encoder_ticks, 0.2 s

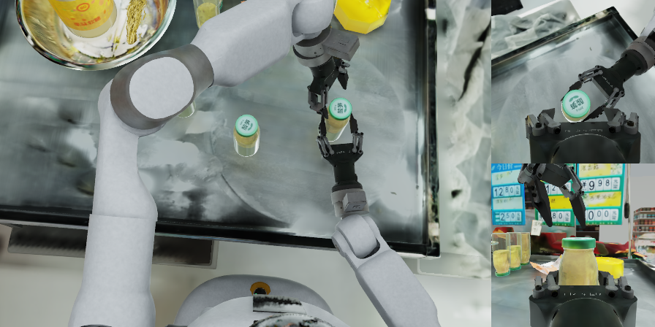R joints -72 63 -6 93 18 17 24, 534 -131 107, 98 17 0, 17 -98 0, 61. L joints 149 87 -85 -52 -58 7 65, 529 -117 187, -19 -36 -91, -89 45 1, 81. Camera 93 45 1263, 25 2 -97, 9 -100 0
1225,2765,1975,3101,2252,2243,2316,61,3745,3041,1085,1451,1390,2129,2790,81

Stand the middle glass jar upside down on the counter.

1225,2765,1975,3101,2252,2243,2316,20,3724,3021,1078,1426,1378,2155,2778,83
